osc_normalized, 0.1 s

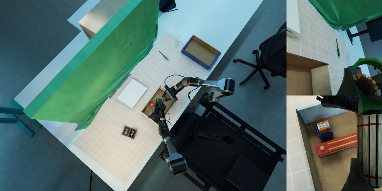R 309 -32 156, 18 67 -72, 96 -28 -2, 36. L 330 32 191, 70 -68 -24, -12 -44 89, 46. Camera 319 238 1218, 13 -16 -98, -78 -63 0

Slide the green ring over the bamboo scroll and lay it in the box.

[0.002, 0.000, 0.000, 0.000, 0.000, 0.000, 1.00, -0.008, -0.020, -0.009, 0.005, -0.009, 0.006, 0.99]
